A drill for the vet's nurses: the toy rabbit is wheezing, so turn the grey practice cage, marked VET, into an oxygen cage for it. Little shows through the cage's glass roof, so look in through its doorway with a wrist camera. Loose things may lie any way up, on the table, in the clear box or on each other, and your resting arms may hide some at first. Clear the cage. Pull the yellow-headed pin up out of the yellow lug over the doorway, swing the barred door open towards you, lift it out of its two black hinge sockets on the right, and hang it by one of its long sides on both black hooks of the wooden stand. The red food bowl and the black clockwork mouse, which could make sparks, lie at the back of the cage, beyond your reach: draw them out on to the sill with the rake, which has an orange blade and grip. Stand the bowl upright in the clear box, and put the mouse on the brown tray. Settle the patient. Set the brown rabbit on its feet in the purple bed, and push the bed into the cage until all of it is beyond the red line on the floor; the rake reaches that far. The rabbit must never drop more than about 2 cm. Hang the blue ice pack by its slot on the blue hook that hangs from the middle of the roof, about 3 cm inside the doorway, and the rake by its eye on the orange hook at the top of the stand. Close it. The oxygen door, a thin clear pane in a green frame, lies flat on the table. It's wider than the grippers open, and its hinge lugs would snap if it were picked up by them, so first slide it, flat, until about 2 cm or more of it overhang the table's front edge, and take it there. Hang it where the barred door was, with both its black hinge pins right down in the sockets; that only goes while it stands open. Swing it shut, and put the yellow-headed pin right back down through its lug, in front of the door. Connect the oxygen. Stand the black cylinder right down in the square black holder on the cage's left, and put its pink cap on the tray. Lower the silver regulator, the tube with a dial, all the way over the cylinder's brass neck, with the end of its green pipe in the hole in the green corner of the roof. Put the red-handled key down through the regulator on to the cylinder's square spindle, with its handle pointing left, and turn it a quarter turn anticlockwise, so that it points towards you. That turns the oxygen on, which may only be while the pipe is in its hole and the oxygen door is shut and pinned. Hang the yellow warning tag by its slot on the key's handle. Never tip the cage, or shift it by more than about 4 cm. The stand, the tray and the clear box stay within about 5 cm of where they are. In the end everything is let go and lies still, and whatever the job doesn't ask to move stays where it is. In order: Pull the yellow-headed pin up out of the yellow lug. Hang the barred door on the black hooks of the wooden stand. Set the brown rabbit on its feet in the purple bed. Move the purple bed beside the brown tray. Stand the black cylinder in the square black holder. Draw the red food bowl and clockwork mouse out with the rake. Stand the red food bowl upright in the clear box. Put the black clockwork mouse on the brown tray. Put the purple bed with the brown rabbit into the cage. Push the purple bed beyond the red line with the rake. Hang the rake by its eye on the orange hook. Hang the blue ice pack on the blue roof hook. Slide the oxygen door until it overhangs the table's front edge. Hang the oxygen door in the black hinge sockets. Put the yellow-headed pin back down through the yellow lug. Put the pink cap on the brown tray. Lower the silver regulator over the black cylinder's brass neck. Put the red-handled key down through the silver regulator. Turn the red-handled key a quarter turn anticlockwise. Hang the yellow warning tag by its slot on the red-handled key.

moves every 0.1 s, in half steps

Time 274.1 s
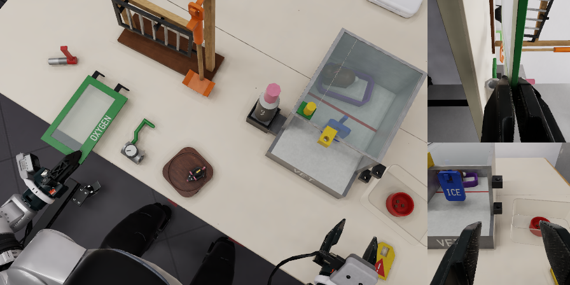C576 R565675254553520582584499446055e533666171 L432703294566502575501400501004e416682229

L501496502
L501496502
L503496501
hold
L501496502
L515492497515508505497
L527488494528516513497
L540488488536524519497
L542490484536526522497
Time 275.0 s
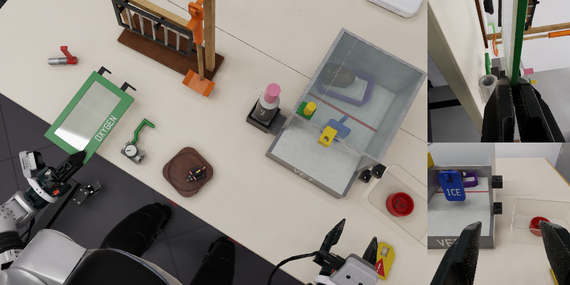C576 R565675254553520582584499446055e533666171 L436700293572494569506401485004e416682229

L542490484536526519497
L541490485538524521497
L541490485538524521497
L543488486538526521497
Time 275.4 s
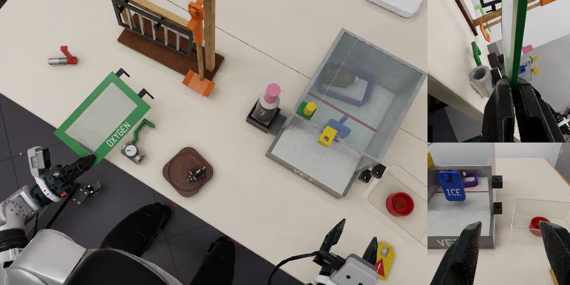C576 R565675254553520582584499446055e533666171 L442698291581489557513408463004e416682230

L543488486538526521497
L543488486539526520497
L543488486539526520497
L543488486539526520497
